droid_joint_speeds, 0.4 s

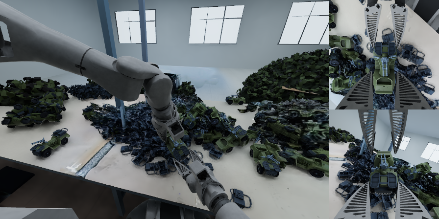R joints -121 -33 -23 -137 -8 -18 -15, 201 -60 137, 93 31 -20, 36 -86 36, 72. L joints -32 37 118 -136 1 37 -53, 244 -5 224, 47 -17 -87, -37 85 -36, 62. Base. Camera -241 26 605, 89 0 -46, 0 -100 0

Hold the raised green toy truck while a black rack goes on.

[0.00, 0.00, 0.00, 0.00, 0.00, 0.00, 0.00, 0.74, 0.20, -0.12, 0.12, 0.30, 0.14, -0.14, 0.17, 0.47, 0.000, 0.000, 0.000]
